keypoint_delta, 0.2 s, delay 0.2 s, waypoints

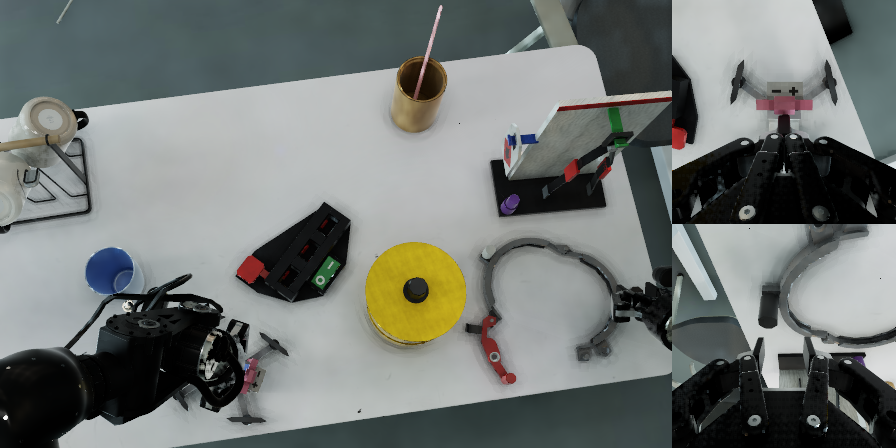R 464 1127 207, -4 88 47, -100 0 -7, 43. L -145 1094 83, 9 100 -3, -32 0 -95, 0. Camera 1219, 0 96 27, 100 0 0

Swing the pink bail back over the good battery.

R512506500505500500495500500 L509504498498500500498500500
